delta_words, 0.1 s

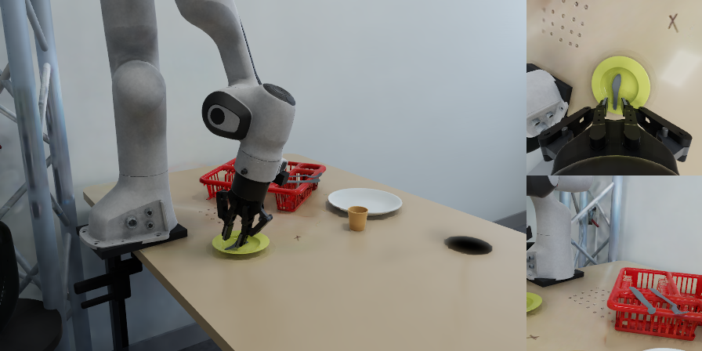R -62 439 1004, -28 95 12, 83 31 -47, 27. Camera 480, 0 29 96, 100 0 0

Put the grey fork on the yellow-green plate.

R right 3 up 21 near 1 tipaway 0 open 1
